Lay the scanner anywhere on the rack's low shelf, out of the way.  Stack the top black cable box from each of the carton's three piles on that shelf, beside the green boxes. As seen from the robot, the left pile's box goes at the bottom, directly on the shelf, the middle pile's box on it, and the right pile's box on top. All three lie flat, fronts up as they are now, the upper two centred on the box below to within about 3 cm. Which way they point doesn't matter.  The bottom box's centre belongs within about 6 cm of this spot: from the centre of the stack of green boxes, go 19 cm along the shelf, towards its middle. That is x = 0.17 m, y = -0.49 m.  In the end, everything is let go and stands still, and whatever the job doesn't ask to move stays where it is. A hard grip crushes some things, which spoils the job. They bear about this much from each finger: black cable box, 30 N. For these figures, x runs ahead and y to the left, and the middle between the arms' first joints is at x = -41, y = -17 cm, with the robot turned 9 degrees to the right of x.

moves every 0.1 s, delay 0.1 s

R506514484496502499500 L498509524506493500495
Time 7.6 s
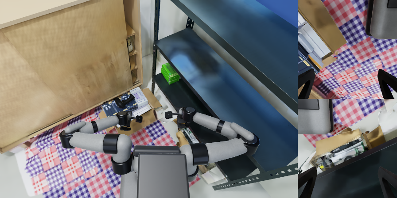C560 R556776360498600499500501600089e609693300 L467798364499600501498501400090e412711312

R510527470492503499500 L495518548512486500495
R514534458489504499500 L493524560515483500492
R514531459490503498500e499498490 L496526554513484499494
R513528458491504498500e498496490 L497526554513483499492
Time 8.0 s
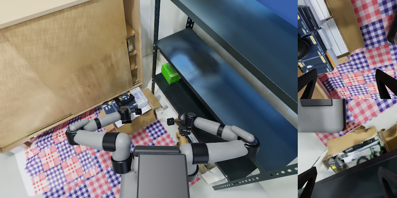C560 R561786347500599487505513599089e610694298 L465804383498598518515518403081e415722318

R511523461492504499500 L496525555513483499495
R508520460492503499500 L497525555513484499492
R509522452490504499500 L497525555514483499494
R507520451491503500500 L496525556514483499492
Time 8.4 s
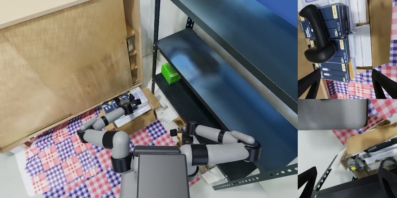C560 R566797329501596473511527596089e610694294 L463813407493593536538536415071e422739326

R507518451491504499500e498498490 L498525555513484499495e539540519
R505515450490504500500e498497492 L501516532508491499500
R504512454491503500500 L506504510503498499500
R501506477497501500500 L503498501
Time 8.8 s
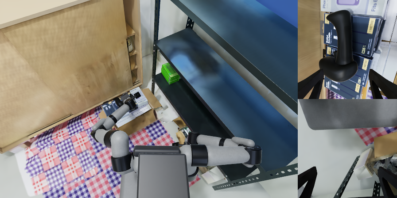C560 R568804306500591458517541589089e610694290 L462821424487588546552546428064e434753332

R500502492
R499500504
R499500504
R498500503
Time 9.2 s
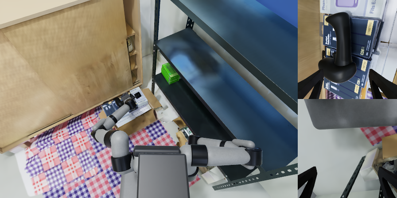C560 R569805302499590456518544588089e610694288 L463821424487588547552546428064e434753332

R498499503
R499499503
R499500502
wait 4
L498511511497499495500
L497523521495499491500
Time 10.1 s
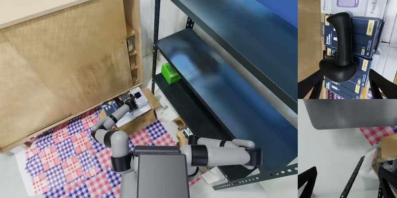C560 R569805302499590456518543589089e610694288 L462821424488588547553546428064e435753332

L496529525492499489494
L502528524492500488494
L506523519496501492494
L507521513499501496500
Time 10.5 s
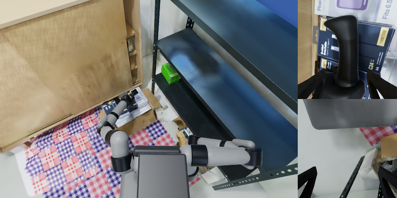C560 R569805302499590457518543589089e610694288 L458832434498592539559533426058e443753338

L509522509
L507523507
L506516504498500499482
L509509501498501498482
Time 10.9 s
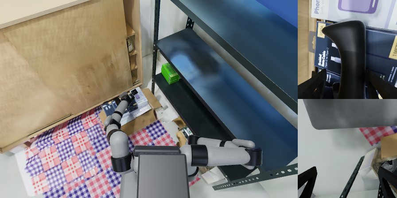C560 R569805302499590457518543589089e610694288 L458841438498592538559532426047e452754342

L508501502500501498475
L506501501500501499477
L502501499499500499477
L502501499499500499478
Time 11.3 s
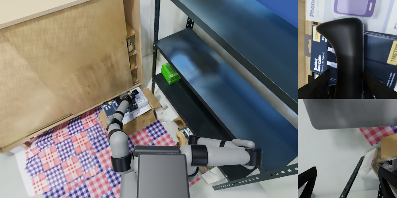C560 R569805302499590457518543589089e610694288 L460841438500592539559531426045e454754343

L502500499
L502490498
L502481496
L502470494
L501464491
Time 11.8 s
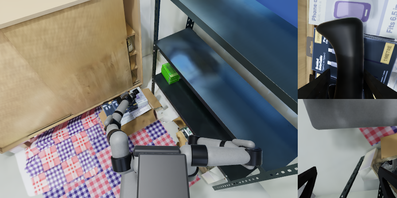C560 R569805302499590457518543589089e610694288 L462836437501592539559531426045e450753341

L503458490
L504457489
L501474493
L498491497
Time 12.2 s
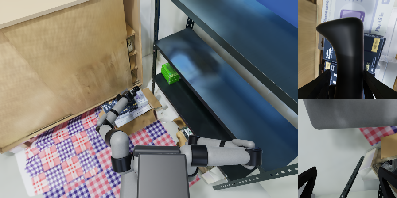C560 R569805302499590457518543589089e610694288 L464819435501592540559532426045e440749338

L499503496
L500504495
L501504495
L500503496
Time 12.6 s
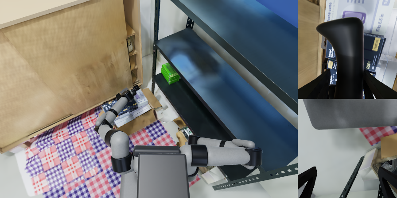C560 R569805302499590457518543589089e610694288 L463819434501592539559531426045e439748338

L500502498
hold
hold
L524489487500506500490
L546478474500512500490
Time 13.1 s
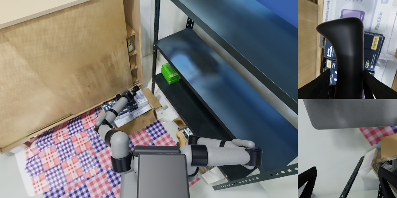C560 R569805302499590457518543589089e610694288 L464819432501592538558531425045e439748338

L561470470501516499490
L557467474502515500490
L551468474501514501490
L553469473501514500490
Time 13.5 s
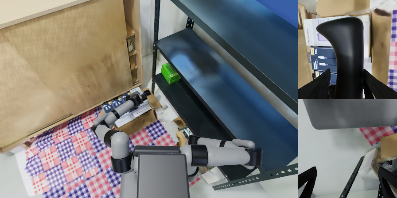C560 R569805302499590457518543589089e610694288 L487810419509593537542530414045e436745337

L558468472501515499490
L558468472501515499490
L562471472501516499490
L563473473501515499490
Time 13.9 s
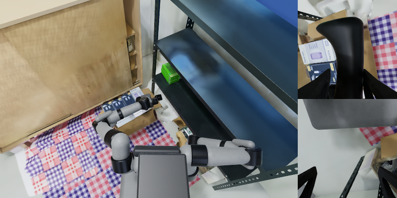C560 R569805302499590457518543589089e610694288 L508799406516593534524530408045e439740340

L565479474501516499490
L568483475501518499490
L569490476501519499490
L569494480502519499490
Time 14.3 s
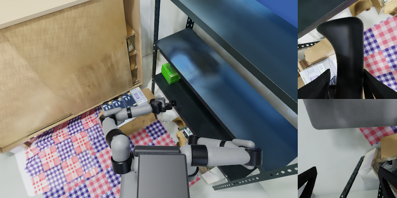C560 R569805302499590457518543589089e610694288 L533793394523593529502529404045e450736345

L571497480502520499490
L574499479501521499490
L574499479501521498490
L574500479501520498490
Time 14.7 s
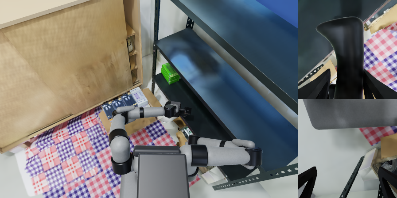C560 R569805302499590457518543589089e610694288 L559794385530593522477529407045e467734349

L573501477501520499490
L574500476501520499490
L574499475501521498490
L574500475501521498490
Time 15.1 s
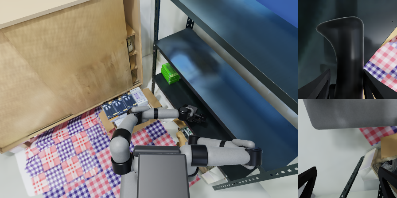C560 R569805302499590457518543589089e610694288 L585796377534593514453530417045e487733349

L557508480500515499490
L543512485500510499490
L527520493499505498490
L516526499
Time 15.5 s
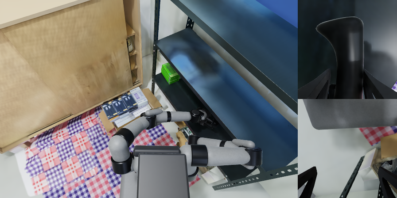C560 R569805302499590457518543589089e610694288 L605801371537593508439531427045e504733343

L508519500500501499508
L506509498
L508499496501502498514
L507497498501501498513
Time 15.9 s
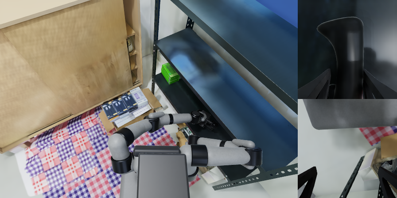C560 R569805302499590457518543589089e610694288 L607808372536593507439529426047e508735340

L503498500501501499509
L502499500e498505500
L502499500e498505500
L503499498
